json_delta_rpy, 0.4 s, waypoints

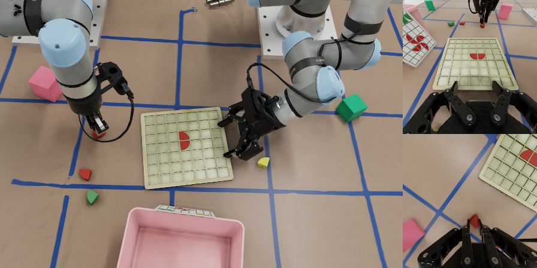R 408 -205 31, -1 0 -100, 79 61 0, 25. L 422 117 10, 9 -70 -71, -99 -14 0, 89. Camera 866 10 817, -50 6 -87, 0 100 7

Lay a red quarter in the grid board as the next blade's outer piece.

{"right": {"position": {"x": 0.4, "y": -0.2, "z": 25.1}, "rotation": {"roll": 0.1, "pitch": -0.2, "yaw": 0.0}, "grip": 0.00}, "left": {"rotation": {"roll": 0.0, "pitch": 0.1, "yaw": 0.0}}}
